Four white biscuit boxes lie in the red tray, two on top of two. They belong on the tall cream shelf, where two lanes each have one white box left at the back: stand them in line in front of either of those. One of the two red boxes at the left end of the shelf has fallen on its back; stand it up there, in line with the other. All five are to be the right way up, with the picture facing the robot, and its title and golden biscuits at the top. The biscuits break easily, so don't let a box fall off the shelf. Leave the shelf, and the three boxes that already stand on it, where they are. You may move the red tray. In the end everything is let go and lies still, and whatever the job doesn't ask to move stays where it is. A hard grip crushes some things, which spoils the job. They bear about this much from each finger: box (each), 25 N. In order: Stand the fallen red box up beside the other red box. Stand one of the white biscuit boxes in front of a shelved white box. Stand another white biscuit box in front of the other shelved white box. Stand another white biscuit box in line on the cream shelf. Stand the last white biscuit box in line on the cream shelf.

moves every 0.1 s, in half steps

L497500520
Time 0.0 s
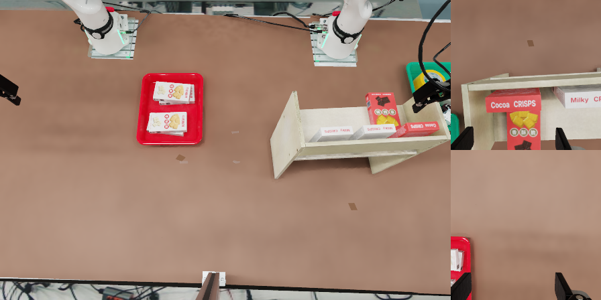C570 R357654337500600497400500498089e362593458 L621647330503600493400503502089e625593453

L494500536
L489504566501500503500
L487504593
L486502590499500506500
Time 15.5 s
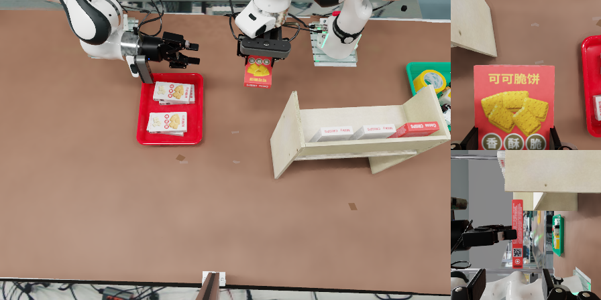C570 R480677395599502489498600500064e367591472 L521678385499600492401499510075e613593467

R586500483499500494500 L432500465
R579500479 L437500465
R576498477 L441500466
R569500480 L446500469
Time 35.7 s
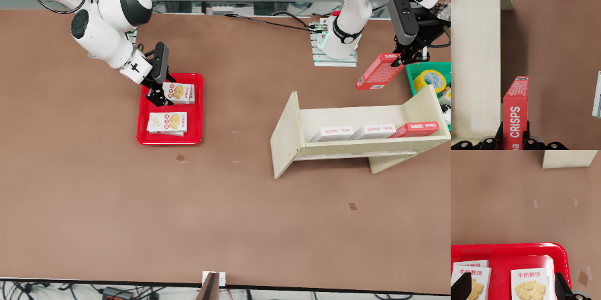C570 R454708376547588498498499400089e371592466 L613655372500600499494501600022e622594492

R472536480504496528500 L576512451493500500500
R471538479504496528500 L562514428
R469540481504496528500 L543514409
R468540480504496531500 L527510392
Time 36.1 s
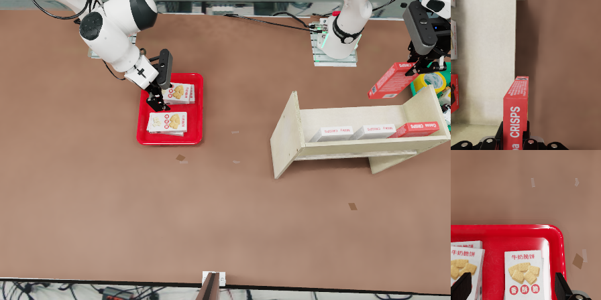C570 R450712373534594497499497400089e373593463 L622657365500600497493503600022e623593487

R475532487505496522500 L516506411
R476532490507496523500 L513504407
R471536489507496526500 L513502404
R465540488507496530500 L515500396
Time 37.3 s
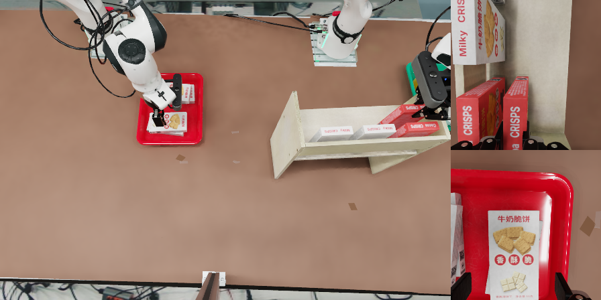C570 R441732368503600500504500400089e379598446 L623662337500600498494502600022e625592459

R486532492501500506500 L510504485
R488528493 L510506487
R490526494 L510506487
R489528495 L510508487
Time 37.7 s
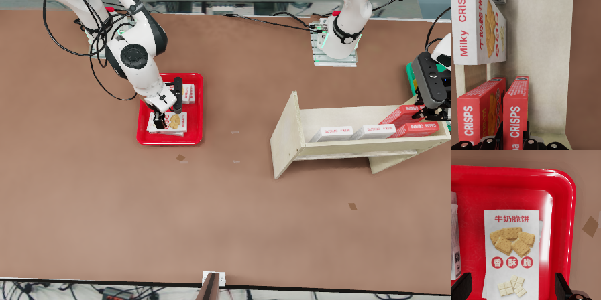C570 R441735368502600500504500400089e380599443 L623662337500600498494502600022e625592458

R488528497 L509508489
R488530497 L509508489
R488524497 L509508489
R487518499 L511506490
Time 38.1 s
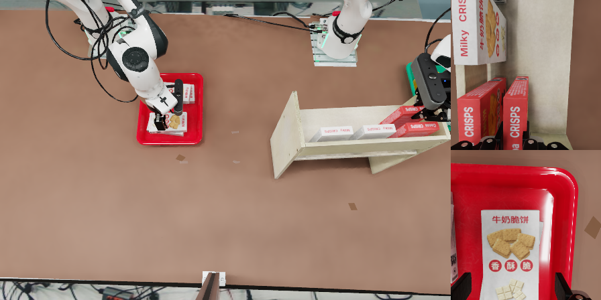C570 R441738368502600500504500400089e380600441 L623663337500600498494502600022e625592458

R487512499 L510506492
R488510497 L509506494
R488508497 L506506499
R488508497 L502504501
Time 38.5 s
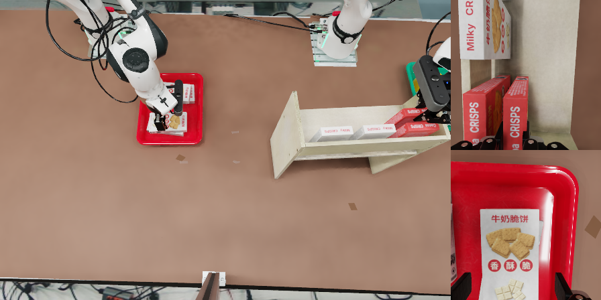C570 R440739367502600500504500400089e380600441 L625663335500600497493503600022e625592458

R488508500
R493506500 L498500503
R496504502 L498498503
L498498503
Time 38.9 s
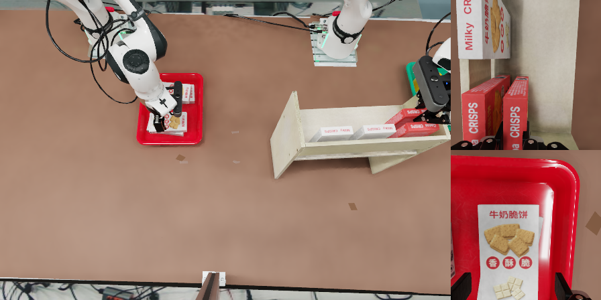C570 R439740367501600500504500400089e380601440 L625664335500600497494503600022e625592458

L498498503
L498498503
L498498503
hold
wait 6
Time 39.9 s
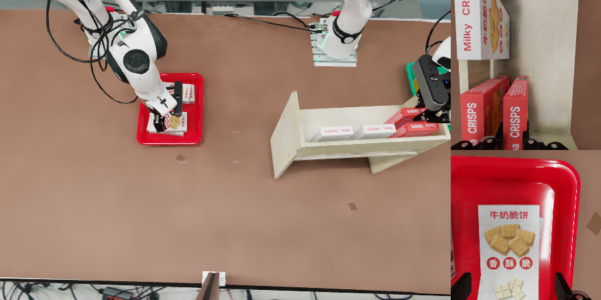C570 R439740367501600500504500400089e381601440 L624663336500600496494504600022e625592458

hold
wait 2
L498500499499500502507
L498500499499500502507
L498500499499500502507
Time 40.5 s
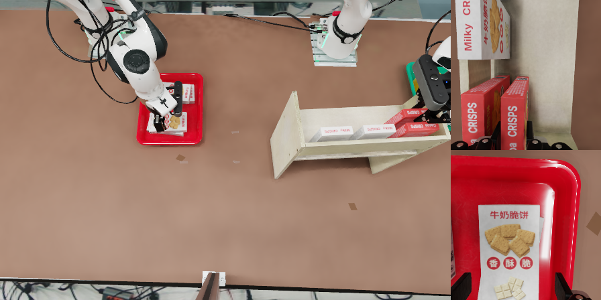C570 R439740367501600500504500400089e381601440 L624663336500600496494504600029e625592458

hold
hold
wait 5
R502508504 L502496501
R505518508 L502492501
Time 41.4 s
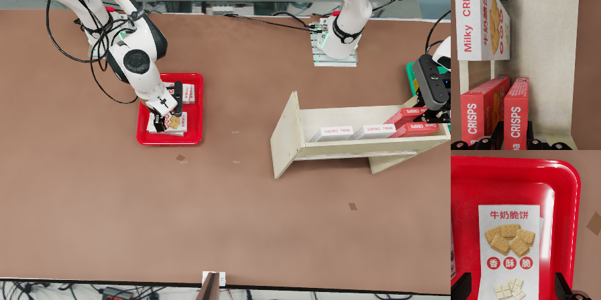C570 R439740367501600500504500400089e381601440 L624663336499600496494504600029e625592459

R509534513 L502486501
R509550515 L501480503
R508560514 L499462502
R507564507 L499450502
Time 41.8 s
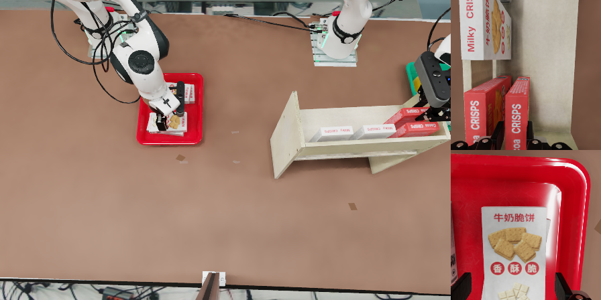C570 R440743369499600501504501400089e382602439 L624661336500600494494506600029e625592460

R506554501 L499452502
R506546499 L500452500
R506538499 L500456500
R507532497 L501460498
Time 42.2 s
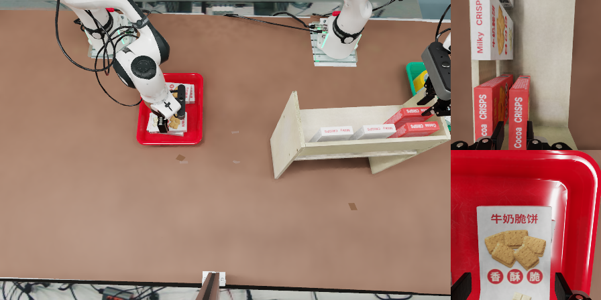C570 R440748370499600501504501400089e383604436 L624655336500600494494506600029e625592460

R508528498 L501464498
R508526498 L501470498
R508524498 L502474497
R508526498 L502476497
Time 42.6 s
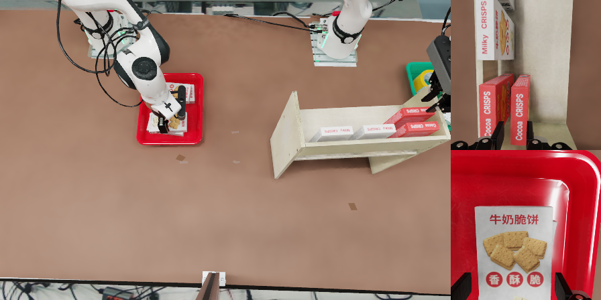C570 R440750370499600501504501400089e383604435 L624651337500600493494507600029e625592460

R508526498 L502476497
R508528498 L500476496
R508526498 L501480494
R507522497 L501486494507498500500
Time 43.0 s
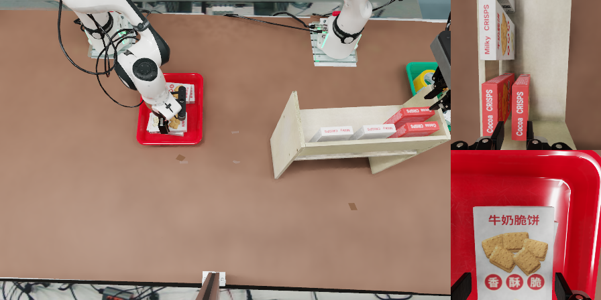C570 R440751370499600501504501400089e384605434 L624648337500600493494507600029e625592460

R507520497 L501492494507498500500
R507518497 L503496492507498500500
R508516498 L501496491
R508516498 L501498491
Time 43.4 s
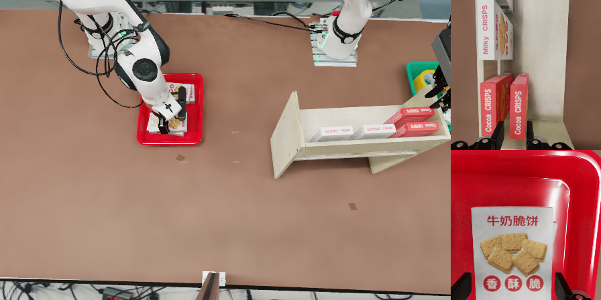C570 R440751370499600501504501400089e384605434 L624647337500600495494505600029e625592460

R506516499 L502496489
R502512501 L502498489
R499506502 L501498491
R499500502 L502498497
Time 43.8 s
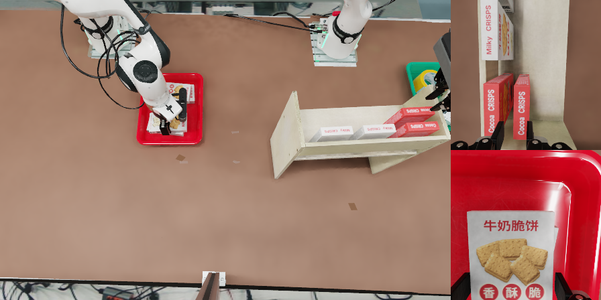C570 R441754369501600500504500400089e385606432 L624647336499600497494503600029e625592457

R497496501
R497496501 L502496504
R497496501 L501498506
R497496501 L501498506
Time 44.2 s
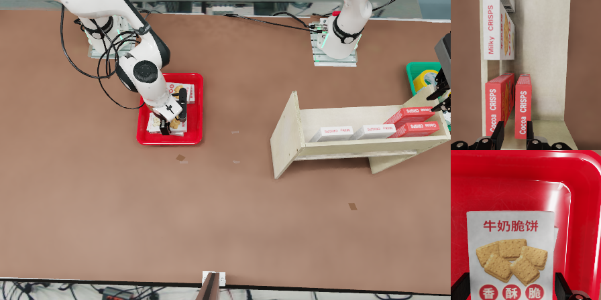C570 R441754369501600500504500400089e385606432 L624647335499600497494503600029e625592456

R497496501 L500500504
R497496501 L500500504
R497496501 L500500504
R497496501 L501500506
R497496501 L501500506
R497496501 L501500506
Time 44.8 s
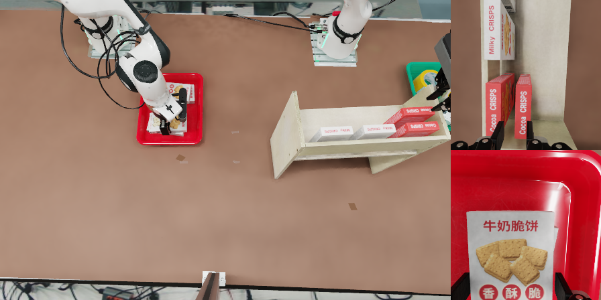C570 R441754369501600500504500400089e385606432 L624647335499600497493503600029e625592456

R497496501 L501502506
R497496501 L502502504
R499496502 L502504504
R499496502 L501504503
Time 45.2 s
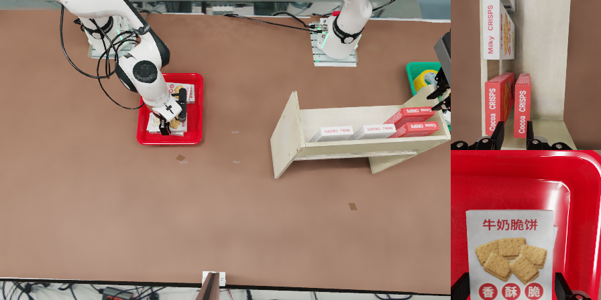C570 R441754369501600500504500400089e384606432 L624647336500600497493503600029e625592457

R499496502
hold
hold
hold
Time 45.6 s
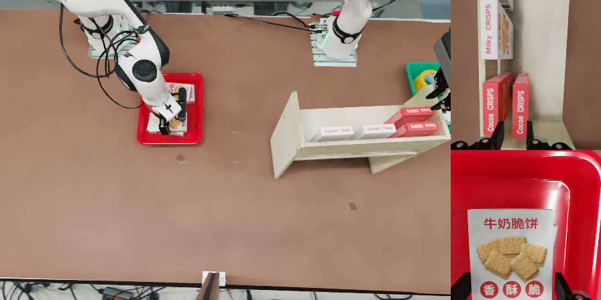C570 R441753369501600500504500400089e384606433 L624647336500600497493503600029e625592457

hold
hold
R502500501502498501486
R502500501502498501486
R502500501502498501487
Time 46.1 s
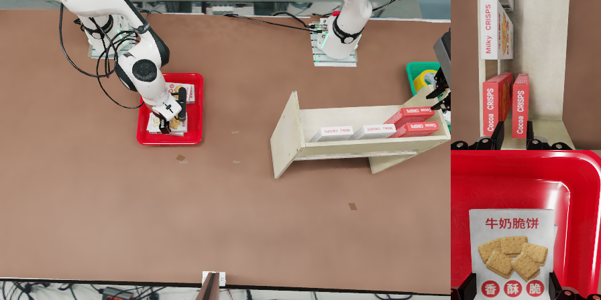C570 R441753369501600500504500400075e384606433 L624647336500600497493503600029e625592457

hold
hold
hold
hold
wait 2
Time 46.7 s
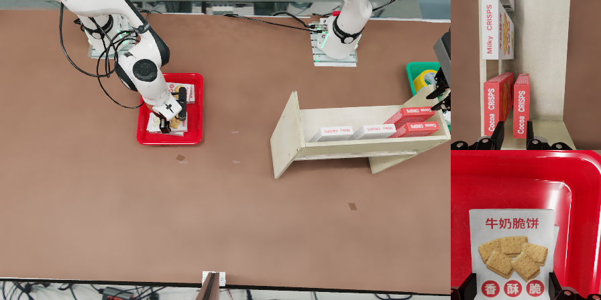C570 R441753370500600500504500400075e384606433 L624647336500600497493503600029e625592457

hold
hold
R502502497
R502486497
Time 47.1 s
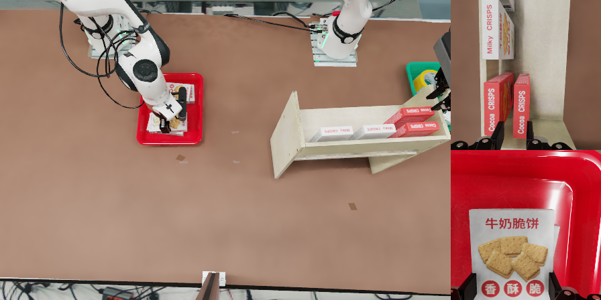C570 R441753370500600501505501400075e384605433 L624647336500600497493503600029e625592457

R502470497
R504444498
R506418499
R514396504
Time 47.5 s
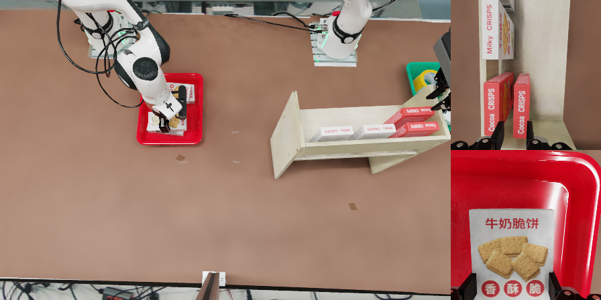C570 R441748369498600501506501400075e383604435 L624647336500600497493503600029e625592457

R521386508
R525396513
R524412515499504494500
R519444512499504494500
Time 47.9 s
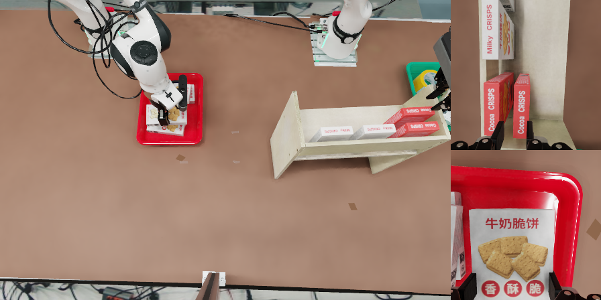C570 R443733370498600499506500400075e380599443 L624647336500600497493503600029e625592457

R514470508501504494500
R509488508501504494500
R509496508503504495500
R510496506503504495500
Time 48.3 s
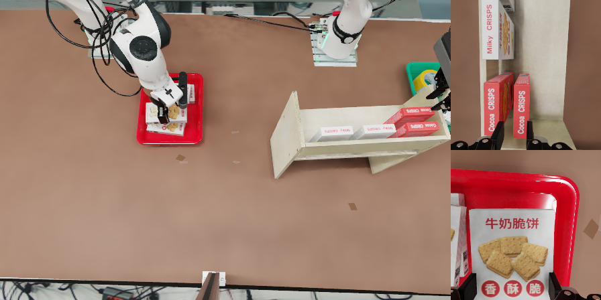C570 R443731370498600499506499400075e380598445 L624647336500600497493503600029e625592457

R510496506503504495500
R508496505
R506496501
R504496500
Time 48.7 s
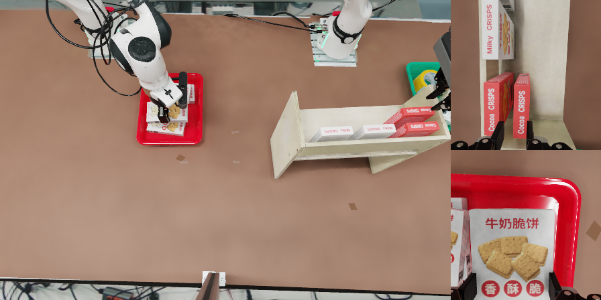C570 R444731371499600501504501400075e380598445 L624647336500600497493503600029e625592457

R503496499
R503496499
R503496499
R503496499
hold
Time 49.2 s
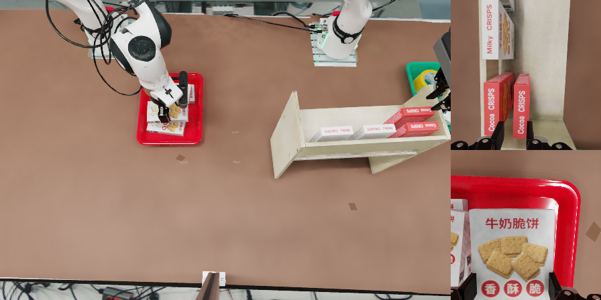C570 R444731371500600501505501400075e380598446 L624647336500600497493503600029e625592457

hold
hold
hold
hold
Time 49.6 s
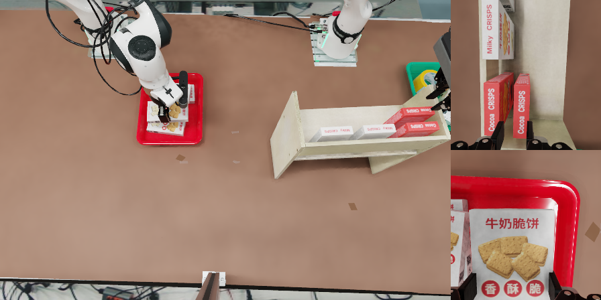C570 R444731371500600500505500400075e380598446 L624647336500600497493503600029e625592457

hold
hold
hold
R503494502499502494500 L480500506501496503540
R506486506498504492500 L459500512504492505540
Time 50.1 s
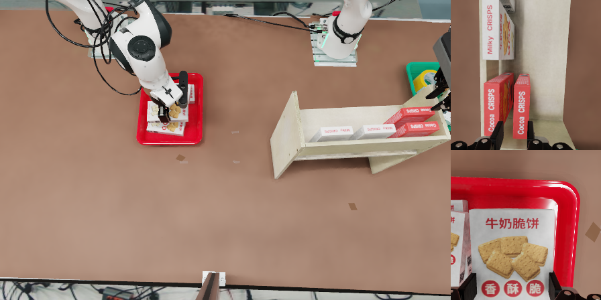C570 R445730371501600501504501400075e380598446 L623647336500600497492503600036e625592457

R509478508497506486500 L431500520509486508540
R510470511493508484500 L411498529513482510537
R505472515493508484500 L409498533514484511524
R503470518493508484500 L406494533516482512512
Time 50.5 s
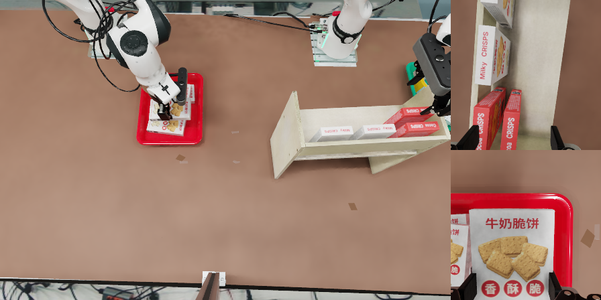C570 R448726371509600500499500400075e379597449 L613648339498600500483500599080e624592457

R503470521493508484500 L404492532518482513500
R504470519492510483500 L401488530518480516500
R501478517493508489500 L421488521515484514500
R499478516494508487500 L419488520515484514500
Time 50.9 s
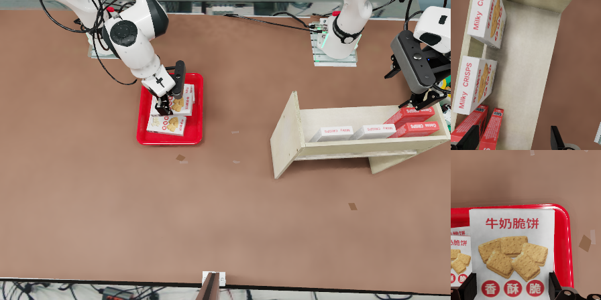C570 R450722374517599497495498400075e377595455 L600648344494600505474493596080e623592457

R501476517492508486500 L413490521518484513500
R505472515492508483500 L402490524519482514500
R500478514493508489500 L416490518516486512500
R499476516493508489500 L414490517516486512500
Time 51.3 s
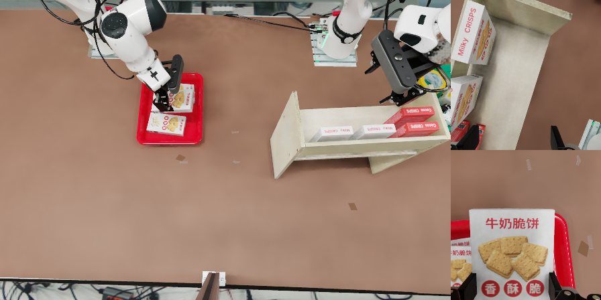C570 R452718375525597495490497401075e375593460 L589648347489599510466487593080e622593455

R504474517494508487500 L412488520517484515500
R505472518493510484500 L402486524518482516500
R502478515493508489500 L419486520518486513500
R500476514491508487500 L416486521518486513500
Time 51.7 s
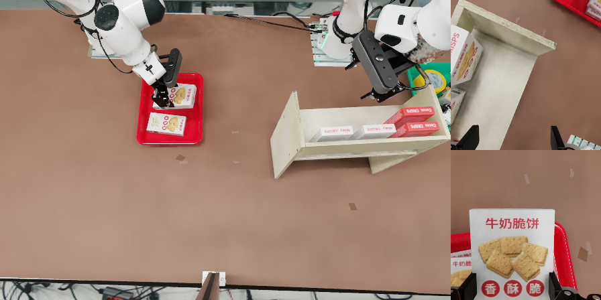C570 R454714377532594492485497401075e374593465 L577648351484598514458480589080e621593454

R502474515492508486500 L411486522518484513500
R504472517492510486500 L402486524519482514500
R499478513493508489500 L419486520516486512500
R497476512493510489500 L416486521518486513500
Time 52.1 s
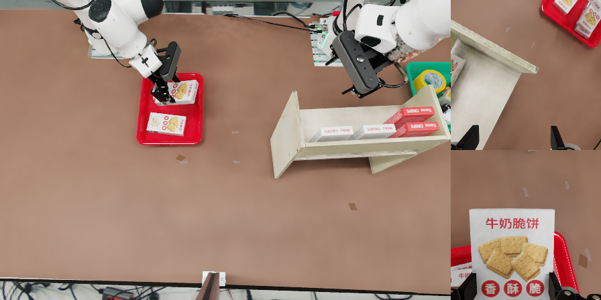C570 R456709379539591489481496402075e372592469 L565648354478596518451473583080e620593453

R500474512494510487500 L411484522518484513500
R500472512492510486500 L402484524518482516500
R498478511493508489500 L417484519515486514500
R498476511493510489500 L414484517515486514500
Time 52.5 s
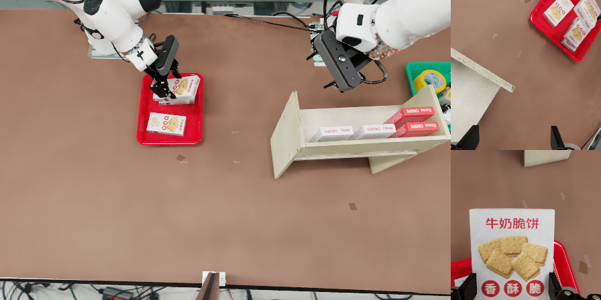C570 R458705380545588486476496403075e370592473 L554648358473594522445466576080e618594452

R498474511494510487500 L409484514515484514500
R500470512492512486500 L398484516517482515500
R496476510493508489500 L413486511513486513500
R497476512493510489500 L412486513515484514500
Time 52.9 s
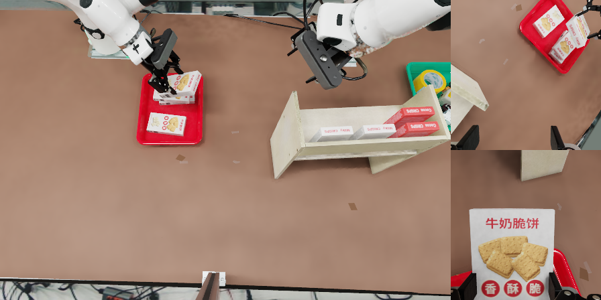C570 R460701382551584482472497404075e368592477 L542648362467591525440460569080e617594451

R497474512494510487500 L409484514514482516500
R500472512492512486500 L399482517515480517500
R496476510493508489500 L416484514515486514500
R498474511493508489500 L414486517515486514500
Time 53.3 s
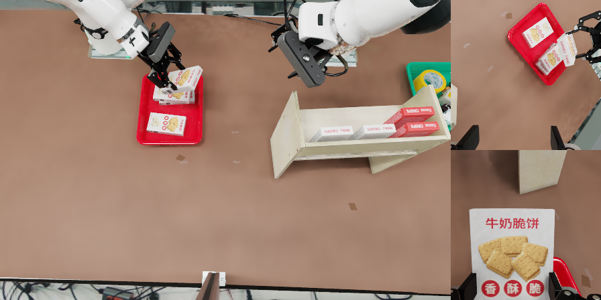C570 R462697383557579478467498406075e366592480 L530647365461588526436453561080e616595450

R498472511493510489500 L408486518515484514500
R501468510494512487500 L400486520517480515500
R499474509495510490500 L417486516515484514500
R502470508493510489500 L416488518515484514500
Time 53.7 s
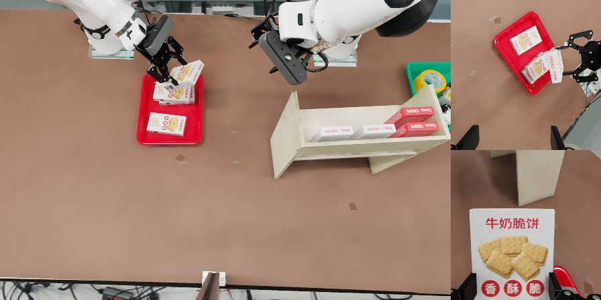C570 R464693385562574474463499407075e363592482 L518647368455585528432448552080e614595448

R503466507494510487500 L412490520515484514500
R506462506492510486500 L402490524517482515500
R502468504495508490500 L419492520515486514500
R507462500495508490500 L420504523513488513500
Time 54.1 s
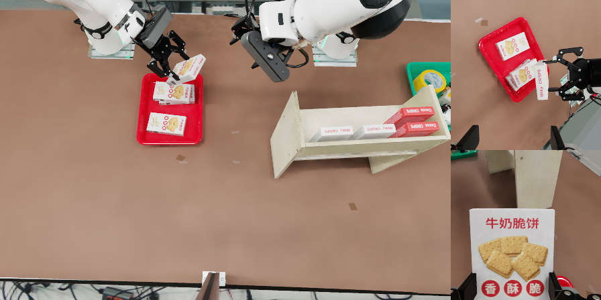C570 R466688386566569470459500409075e361592484 L506647371449582528431442543080e612596448

R514456497495508490500 L420514523511488512500
R520448494495510490500 L413522526511486512500
R520456491495508492500 L429518524511490512500
R523456486496506495500 L437526525509494508500
